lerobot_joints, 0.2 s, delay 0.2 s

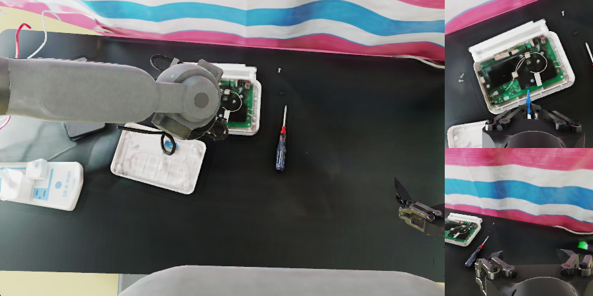R joints 43 -61 -107 138 41 -20 -17, 292 -331 205, 77 22 -60, 27 -96 -1, 89. L joints -23 -66 91 -99 -139 25 -52, 402 29 55, 15 -7 -99, -40 -91 0, 8. Camera 114 -10 1088, 23 1 -97, 3 -100 0
{"right_j1.pos": 43.3, "right_j2.pos": -61.4, "right_j3.pos": -106.9, "right_j4.pos": 138.1, "right_j5.pos": 40.7, "right_j6.pos": -20.4, "right_j7.pos": -16.9, "right_grip.pos": 100, "left_j1.pos": -22.9, "left_j2.pos": -66.0, "left_j3.pos": 90.6, "left_j4.pos": -98.6, "left_j5.pos": -139.4, "left_j6.pos": 24.8, "left_j7.pos": -51.8, "left_grip.pos": 9}

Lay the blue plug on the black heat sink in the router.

{"right_j1.pos": 43.3, "right_j2.pos": -61.4, "right_j3.pos": -106.9, "right_j4.pos": 138.1, "right_j5.pos": 40.7, "right_j6.pos": -20.4, "right_j7.pos": -16.9, "right_grip.pos": 100, "left_j1.pos": -20.9, "left_j2.pos": -72.4, "left_j3.pos": 87.7, "left_j4.pos": -85.2, "left_j5.pos": -144.9, "left_j6.pos": 25.4, "left_j7.pos": -52.5, "left_grip.pos": 0}
